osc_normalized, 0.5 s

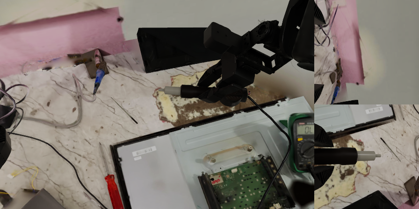R 539 -137 92, 15 49 -86, 96 -29 0, 33. L 479 333 235, 94 -25 -25, -26 -96 -1, 94. Camera 158 71 729, 50 -11 -86, -22 -98 0

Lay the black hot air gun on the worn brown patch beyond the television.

[0.098, -0.113, -0.250, -0.003, -0.003, 0.225, 1.00, 0.000, 0.000, 0.000, 0.000, 0.000, 0.000, -1.00]
